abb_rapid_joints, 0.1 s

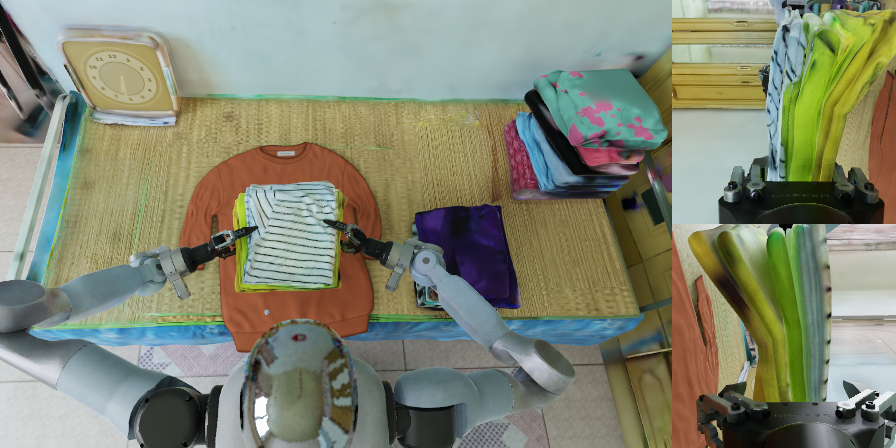R joints -41 31 -16 101 -46 33 20, 454 -50 245, 39 92 0, 0 0 100, 103. L joints 145 27 -63 -97 31 -18 -59, 444 122 248, 39 -92 4, 1 -4 -100, 53. Camera 0 -9 1318, 40 -7 -91, -3 -100 6
T_ROB_R: MoveAbsJ [-40.6,30.8,-16.1,101.2,-45.6,32.5,20.3], vmax, fine, tool0;
T_ROB_R: g_MoveTo 103.4;
T_ROB_L: MoveAbsJ [144.6,26.9,-63.5,-97.1,31.5,-18.2,-59.3], vmax, fine, tool0;
T_ROB_L: g_MoveTo 52.7;

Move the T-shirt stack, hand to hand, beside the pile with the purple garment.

T_ROB_R: MoveAbsJ [-40.5,31.3,-16.3,101.2,-45.5,31.8,19.8], vmax, fine, tool0;
T_ROB_R: g_MoveTo 63.2;
T_ROB_L: g_MoveTo 13.2;
